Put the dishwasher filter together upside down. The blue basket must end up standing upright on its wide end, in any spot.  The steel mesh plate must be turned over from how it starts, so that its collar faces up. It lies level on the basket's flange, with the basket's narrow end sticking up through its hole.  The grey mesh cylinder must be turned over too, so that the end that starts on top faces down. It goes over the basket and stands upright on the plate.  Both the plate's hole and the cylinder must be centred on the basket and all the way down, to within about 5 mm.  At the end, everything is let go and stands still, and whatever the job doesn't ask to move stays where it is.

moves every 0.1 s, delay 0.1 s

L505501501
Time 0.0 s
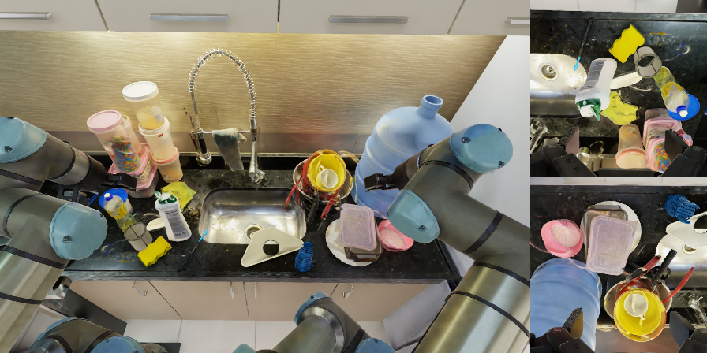C548 R585634356501588548400500502088 L405638359500590544400500501087

L511503501499501500500
L524506503497502501500
L533508503496503501500
L548511506495504501500
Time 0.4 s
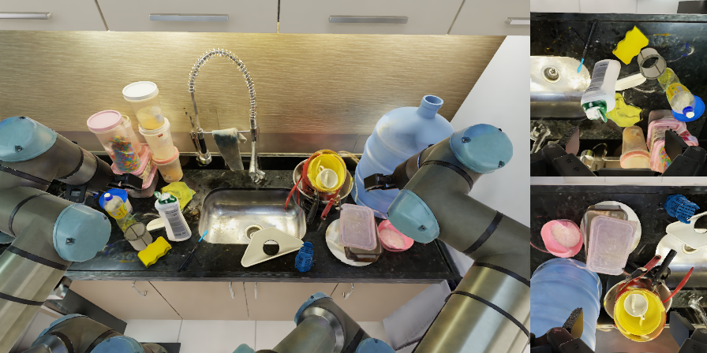C548 R585634356501588548400500502088 L412640360500591541400499503087

L556514507495505501500
L565521508493506501500
L568527508492507502500
L567536508490507502500
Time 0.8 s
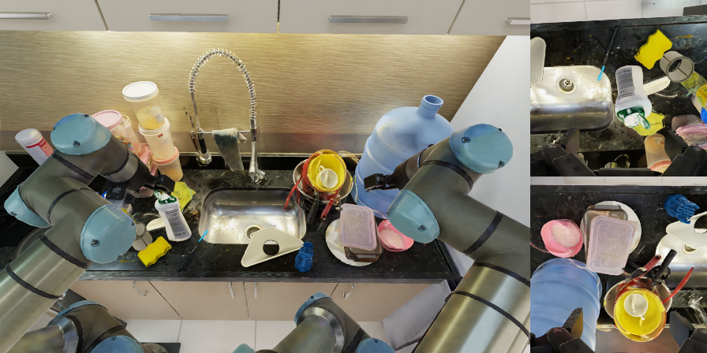C548 R585634356501588548400500502088 L433647363502594534400498510087

L564542507490508502500
L558550506490508501500
L555556505490509501500
L552561505490509502500
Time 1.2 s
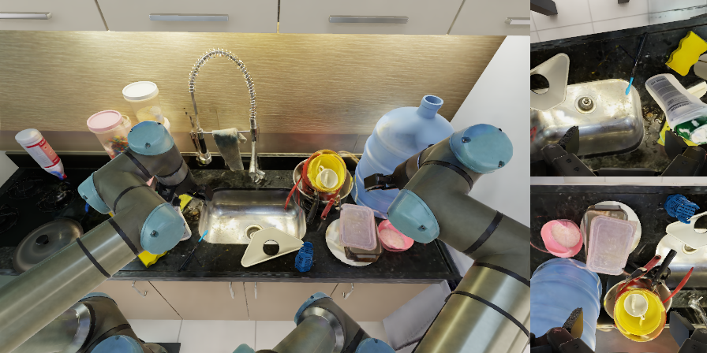C548 R585634356501588548400500502088 L455664365502598522402498520087

L551563506489509502500
L549563505490508502500
L548563505490508502500
L545562504492507502500
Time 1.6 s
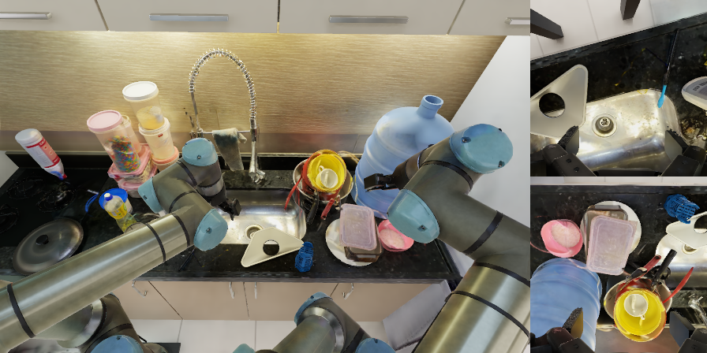C548 R585634356501588548400500502088 L473686367502600509405499530087

L543562504492506502500
L540559504495504501500
L537558504496504501500
L532552504
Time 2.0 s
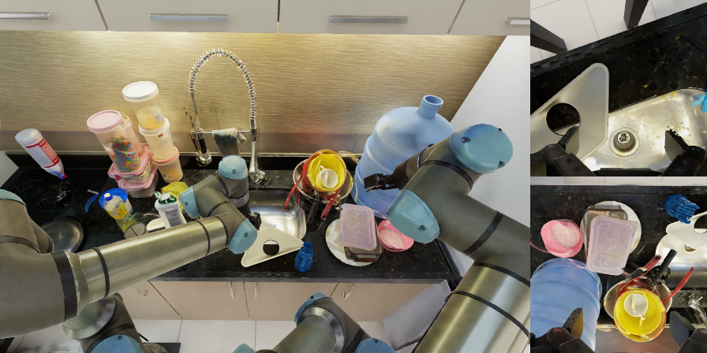C548 R585634356501588548400500502088 L487708368500600501407500536087

L527549503
L521539502
L517533501
L511521501
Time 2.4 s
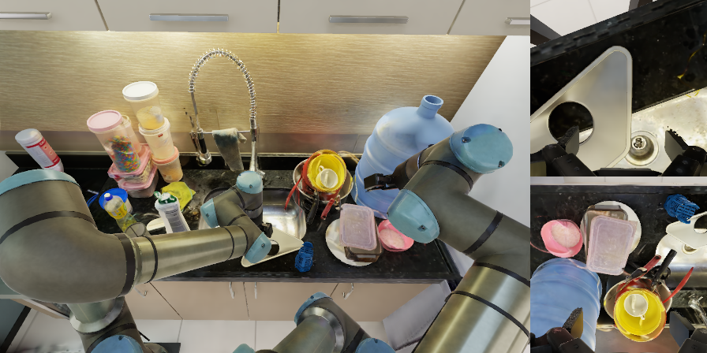C548 R585634356501588548400500502088 L495723369500600501407500537087

L508516500
L504507500
L502504500
hold
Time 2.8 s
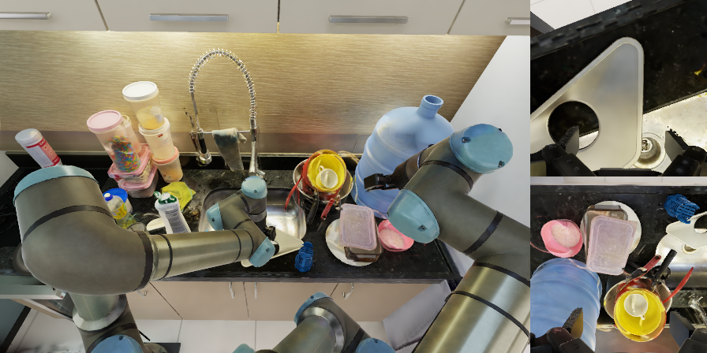C548 R585634356501588548400500502088 L497727369500600501407500537087

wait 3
L501503500
L501505500
L502511500
L502515499
L501518499
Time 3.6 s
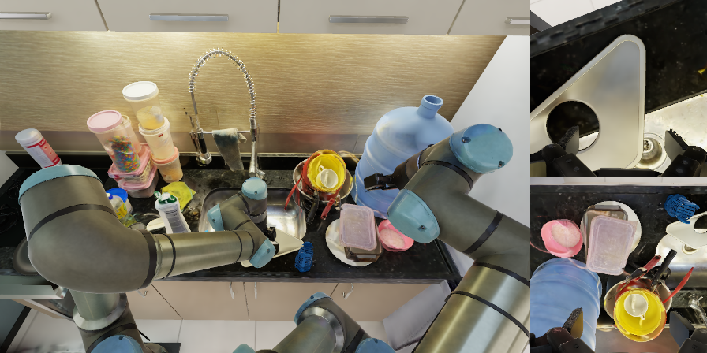C548 R585634356501588548400500502088 L498730369500600501407500537087

L501517499
L500514499
L500511499
L500507499
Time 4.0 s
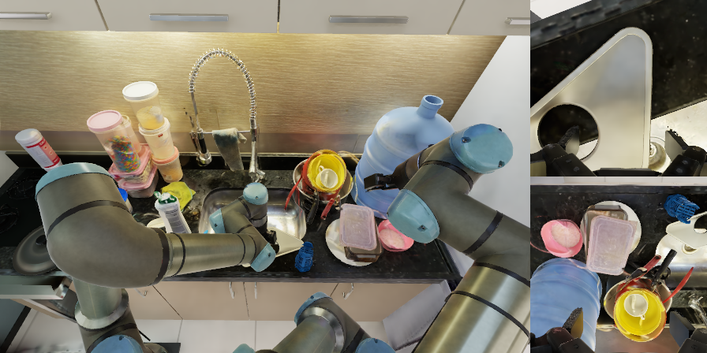C548 R585634356501588548400500502088 L498735369500600501407500537087

L500505500
L500502500
hold
hold
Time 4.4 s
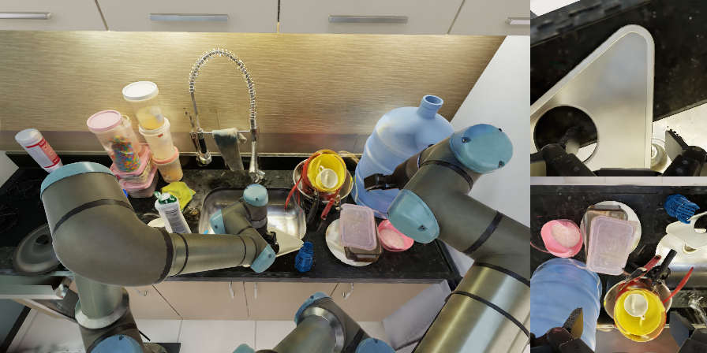C548 R585634356501588548400500502088 L498736369500600501407500537087

hold
R498506500499503503460 L500500499499501500460
R496511499497505507460 L500500499499501500460
R491525498493512516460 L500500500500500500460
R488534497491516522467 L499500501500500500460
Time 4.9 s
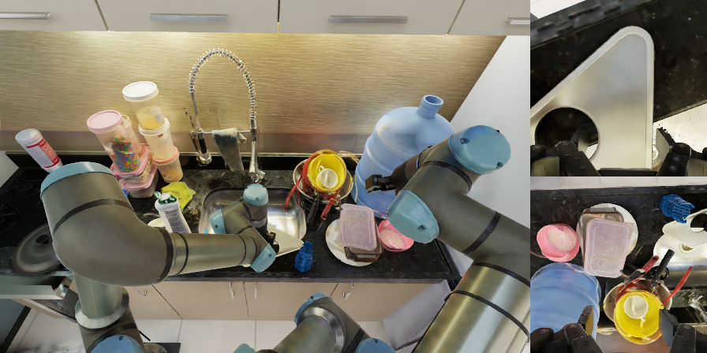C548 R584637356497589545401492508053 L498736369500600500408500538059

R482546496486525530483 L499500500500500500460
R478552494483529535489 L499500499500501500460
R473554493478533539500 L500498499500500500460
R471552491477534539500 L500496499
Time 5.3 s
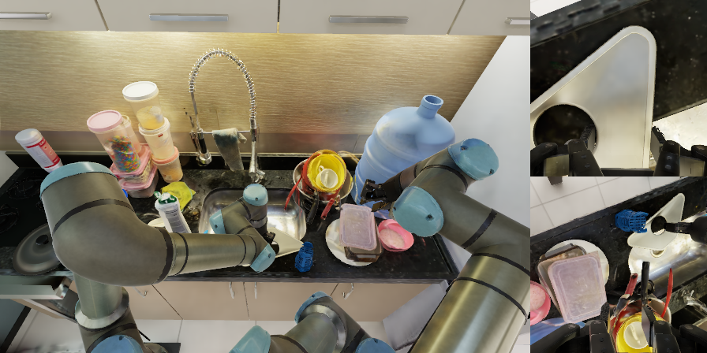C548 R576655354472590533420459545036 L498736369500600500407500538059

R468546490474535538500 L497488499
R467541489472535537500 L496481500
R467534489469534536500 L491468500
R467530489467534535500 L487460499
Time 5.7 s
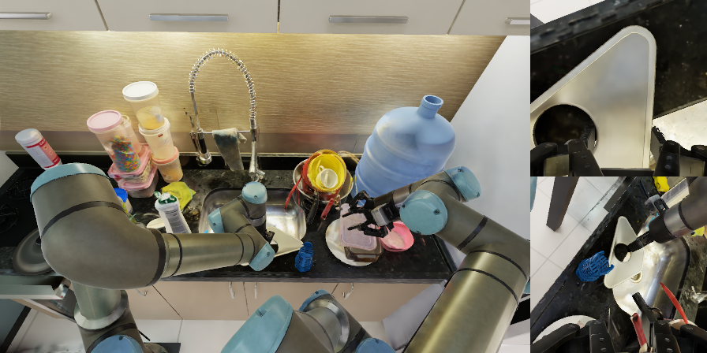C548 R564670351443579522471456585036 L496731369499600500407500538059

R468523490465533534500 L482447498
R468519491463532534500 L481441497
R469514492461530534500 L482435494500502499490
R470511493459528533500 L485434491500503500490
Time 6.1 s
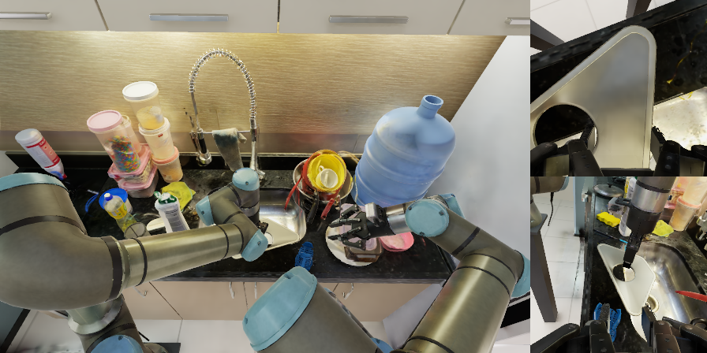C548 R553677347421558518520497598036 L490711368499600500408500538059

R472506495458526532500 L489433486500505500490
R474503496457525533500 L493434484500507500490
R476500498455523533500 L498444483500509499490
R478498500454521533500 L500453484500509499490
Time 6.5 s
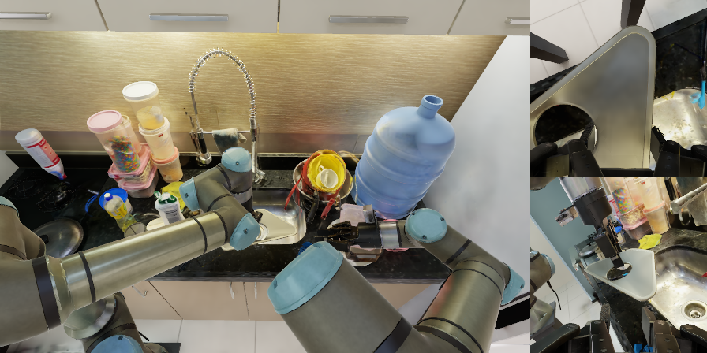C548 R543679346408532522537558573036 L486689362499600500411500545059

R481496502454518532500 L501468488500506499490
R484495502456517532500 L501477491500504500490
R488495503462513528500 L501489496
R490495503468511524500 L501494498
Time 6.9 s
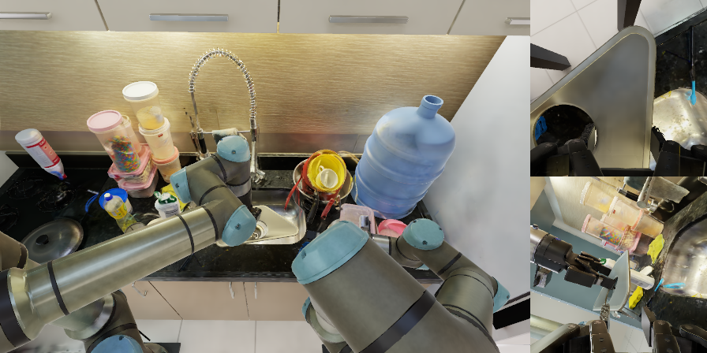C548 R537677346405508531515596523036 L486680359499600499413500550059

R494496503478507516500 L501498500
R496497502485505511500
R498499501493502505500
R499500500497501503500
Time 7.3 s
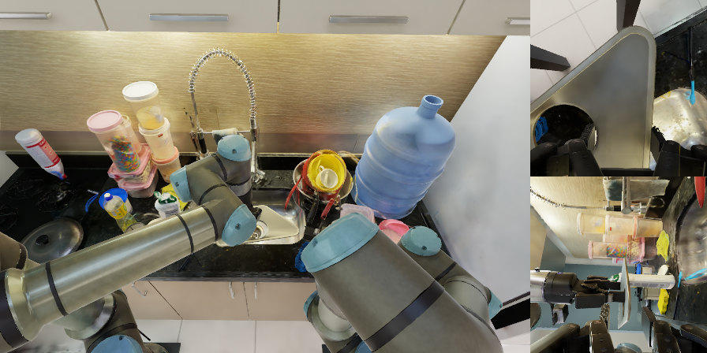C548 R535676347407500536500600501036 L486680359499600500414500550059

hold
hold
hold
hold
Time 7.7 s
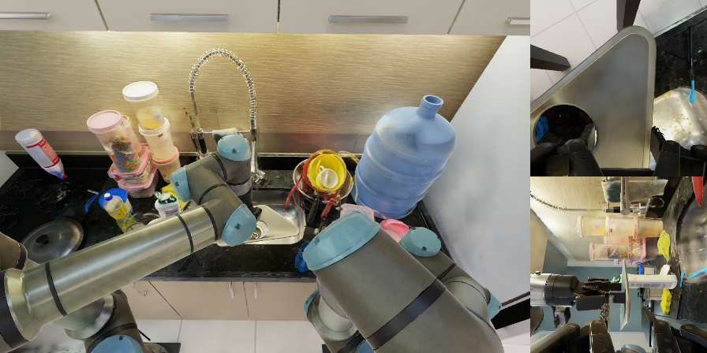C548 R535676347407500536500600500036 L487679359499600500414500550059

R497500501
R494500502
R487501505
R483501506500501500500
R479502508
R479502508500502499500
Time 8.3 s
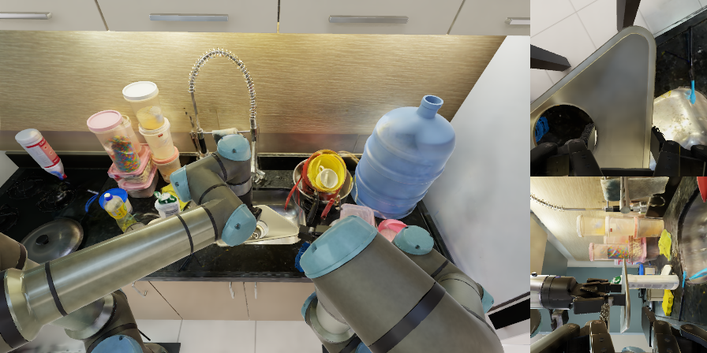C548 R530676349407499537499600500036 L487679359499600500414500550059

R483501506500501499464
R488501504500501500464
R495500502500501500465
R498500501500501500482
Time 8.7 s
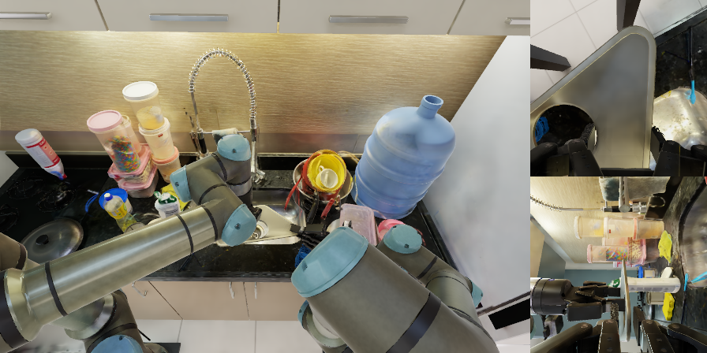C548 R525677351408500538500600500005 L487679359499600500414500550059

R500500500500500500495
R500500500500500500495
R500500500500500500495
hold
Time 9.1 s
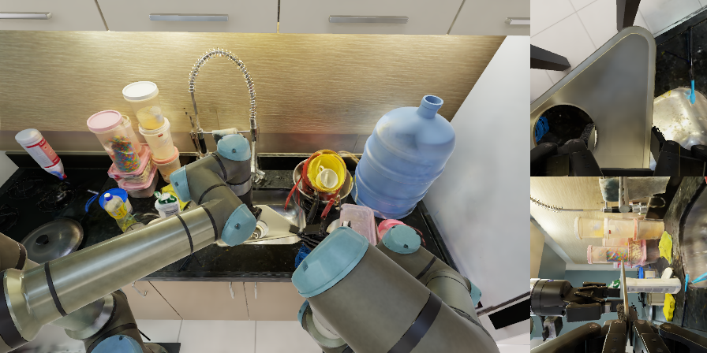C548 R525677351408500539500600500005 L487679359500600500414500550059

hold
hold
L500500500500500500519
L500500500500500500519
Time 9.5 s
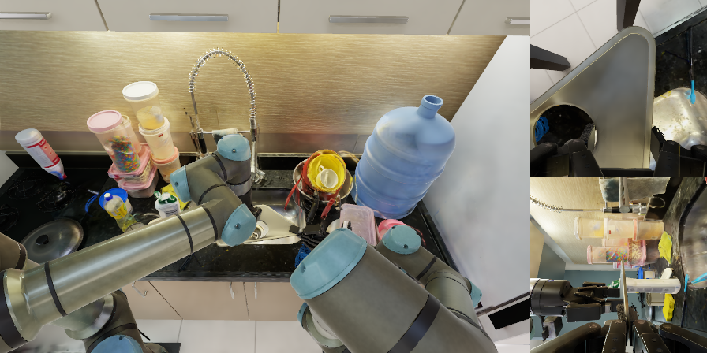C548 R525677351408500539500600500005 L487679359500600500414500550059

L500497500500500500519
L500494500500500500515
L500484500
L500475500
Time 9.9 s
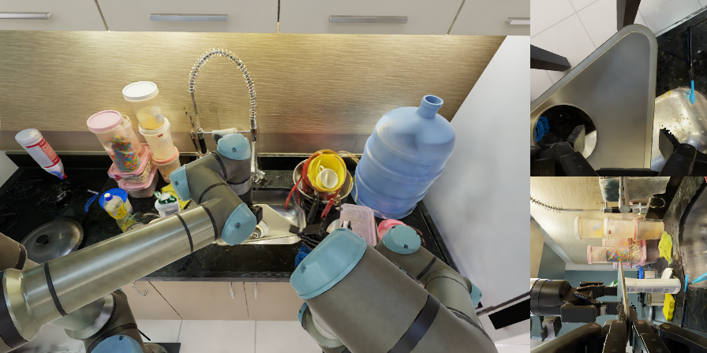C548 R525677351408500539500600500004 L487678359499600499414500550078

L500463500
L500457500
R502500500505500498496 L504458501
R504500500509500496496 L508463501500499499500
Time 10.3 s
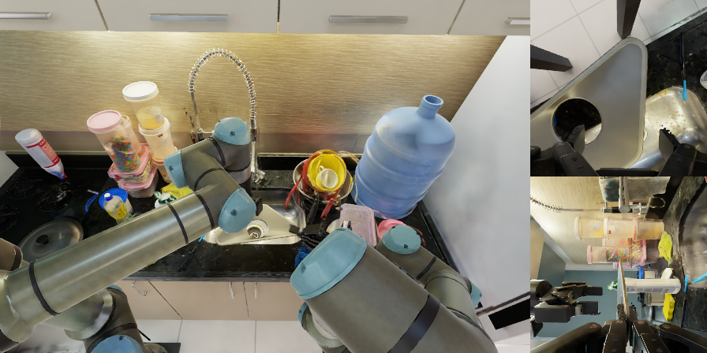C548 R525677351408500539500600501004 L487664359500600499414500550078

R508500499521500492496 L517476502500497498510
R512499499528500489496 L523485502500496497510
R518499498541500484496 L530494503500495497510
R521499498548500481496 L532496503499495497500
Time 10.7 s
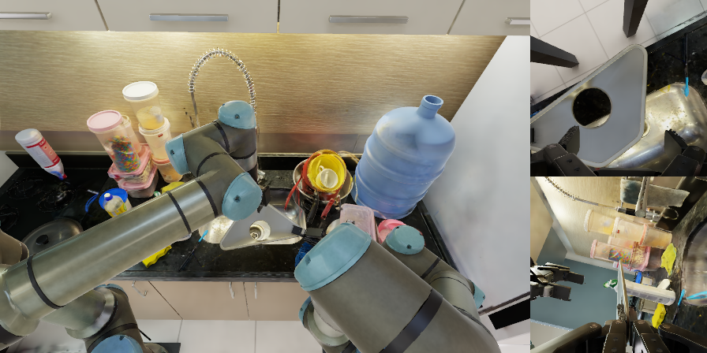C548 R529677350408499539513594532004 L494657359503600500412503547087

R524500497555500478496 L533499504499495497500
R524500496557500478496 L533499504499495497500
R525499494558500478496 L533499504500495497500
R525499494558500478496 L533499503499494497500
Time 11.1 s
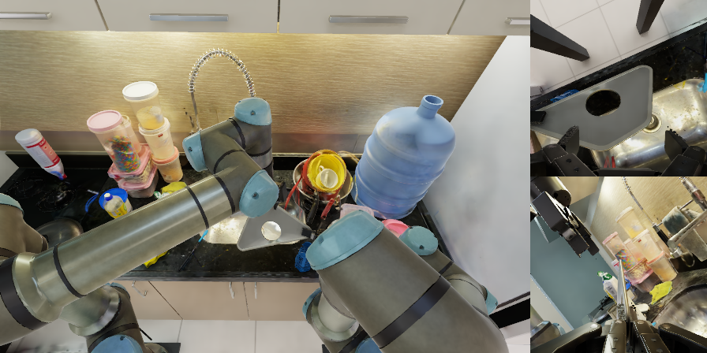C548 R537677349407498538533544583004 L506656361507600499409507541087

R525499493557501478496 L533500503499494497500
R524500492557501478496 L533499503499495497500
R524500491558501478496 L533499504500495497500
R524500491558500478496 L533499504500495497500
